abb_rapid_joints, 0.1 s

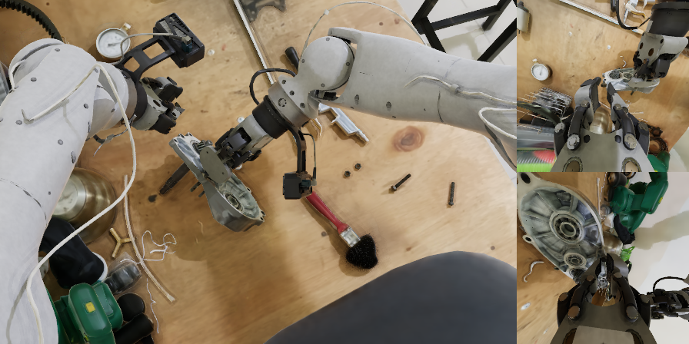R joints -8 -65 -26 -54 -113 24 -55, 445 -14 110, -15 89 -44, -13 42 90, 8. L joints -26 -92 63 -57 -29 -39 -17, 537 0 183, 9 -44 -89, -97 -25 3, 10. Camera 194 28 1017, 23 -11 -97, -44 -90 0
T_ROB_R: MoveAbsJ [-8.1,-64.5,-25.6,-54.1,-113.3,24.4,-54.6], vmax, fine, tool0;
T_ROB_R: g_MoveTo 8.3;
T_ROB_L: MoveAbsJ [-26.0,-91.6,63.4,-57.4,-28.5,-38.9,-16.7], vmax, fine, tool0;
T_ROB_L: g_MoveTo 10.0;

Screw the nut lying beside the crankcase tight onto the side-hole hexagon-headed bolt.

T_ROB_R: MoveAbsJ [-8.2,-64.5,-25.8,-54.0,-113.5,24.2,-54.6], vmax, fine, tool0;
T_ROB_R: g_MoveTo 0.0;
T_ROB_L: MoveAbsJ [-28.6,-96.5,72.0,-57.5,-34.6,-41.2,-10.8], vmax, fine, tool0;
T_ROB_L: g_MoveTo 0.0;
